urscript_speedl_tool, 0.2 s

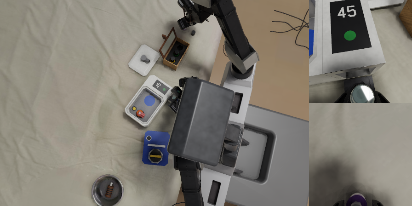R 151 1013 575, -18 94 30, 87 1 49, 29. L 95 999 200, -27 92 28, 72 0 69, 24. Camera 1062, 0 98 18, 100 0 0

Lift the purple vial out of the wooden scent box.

speedl(in_tool([0.015, -0.001, -0.011, 0.01, 0.03, 0.00]), a=5) # right
rq_move(175) # right
speedl(in_tool([0.008, -0.002, -0.007, 0.00, 0.02, -0.01]), a=5) # left
rq_move(226) # left
